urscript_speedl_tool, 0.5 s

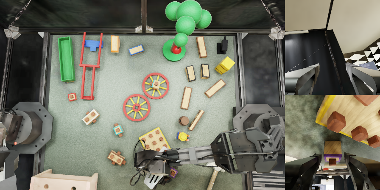R 115 832 -188, 56 76 -33, 50 0 87, 43. L -146 224 -100, 69 -65 -33, -21 25 -94, 42. Camera 861, 0 99 15, 100 0 0

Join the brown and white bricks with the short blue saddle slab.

speedl(in_tool([-0.039, 0.003, -0.043, 0.01, 0.01, 0.00]), a=5) # right
rq_move(66) # right
speedl(in_tool([-0.093, -0.055, -0.033, 0.24, -0.31, -0.42]), a=5) # left
rq_move(0) # left
